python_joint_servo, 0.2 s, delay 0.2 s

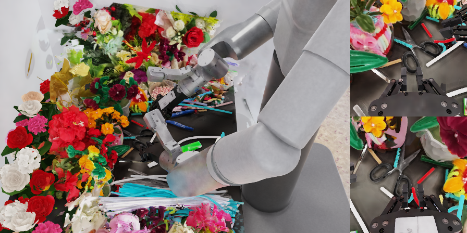R joints -8 10 -34 -80 15 17 -16, 391 -58 57, 72 22 -65, 30 -96 0, 15. L joints -39 30 109 -59 -58 -27 -1, 396 57 50, 52 -70 -49, -80 -60 0, 15. Camera 284 760 903, 3 -70 -72, -100 -5 1
right.servo_j([-0.142, 0.181, -0.600, -1.389, 0.266, 0.292, -0.283])
right.gripper.move(0.015)
left.servo_j([-0.673, 0.520, 1.905, -1.024, -1.015, -0.476, -0.011])
left.gripper.move(0.015)

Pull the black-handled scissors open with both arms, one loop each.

right.servo_j([-0.241, 0.156, -0.529, -1.575, 0.320, 0.468, -0.418])
right.gripper.move(0.021)
left.servo_j([-0.702, 0.732, 1.941, -1.259, -0.955, -0.491, 0.041])
left.gripper.move(0.014)
